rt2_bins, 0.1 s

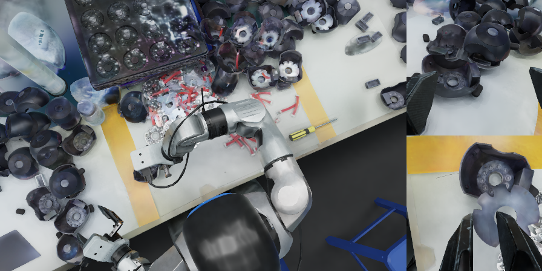R 223 70 92, -2 41 -91, 98 -16 -9, 19. L 172 290 104, 89 36 -27, 40 -91 10, 81. Camera 102 8 958, 15 -8 -99, -47 -88 0

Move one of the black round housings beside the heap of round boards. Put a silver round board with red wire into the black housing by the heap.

0 128 128 128 128 127 128 235 117 140 126 131 130 137 0
